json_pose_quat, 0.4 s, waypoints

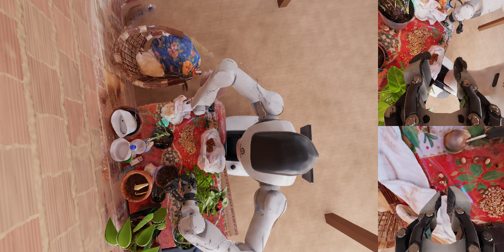R 356 -263 49, 0 1 -100, -5 100 1, 9. L 410 126 468, 8 -77 -63, -66 -52 55, 34. Camera 406 -52 1452, 1 -7 -100, -100 -2 0
{"right": {"position": [0.356, -0.263, 0.049], "rotation": [0.003, -0.027, 1.000, 0.003], "gripper": 0.009}, "left": {"position": [0.410, 0.126, 0.468], "rotation": [0.388, 0.850, -0.302, 0.188], "gripper": 0.034}}

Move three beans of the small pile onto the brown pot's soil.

{"right": {"position": [0.395, -0.162, 0.118], "rotation": [-0.032, 0.171, 0.979, 0.107], "gripper": 0.002}, "left": {"gripper": 0.035}}
